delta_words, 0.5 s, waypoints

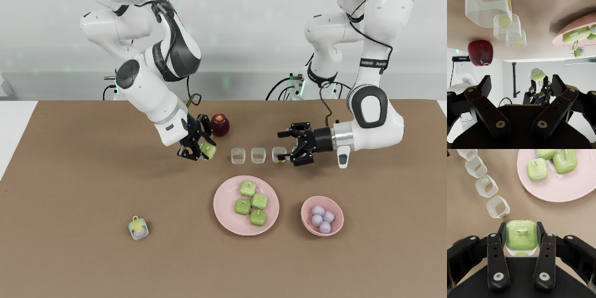R -27 746 544, 51 86 4, -44 30 -85, 45. L 188 770 580, -92 37 9, -11 -3 -99, 88. Camera 880, 2 81 59, 100 -2 0

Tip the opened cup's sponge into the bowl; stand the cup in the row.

R right 44 up 18 away 21 tipnear 19 ccw 8 tipright 16 close 26 L left 58 down 1 near 23 tipaway 1 cw 5 tipright 2
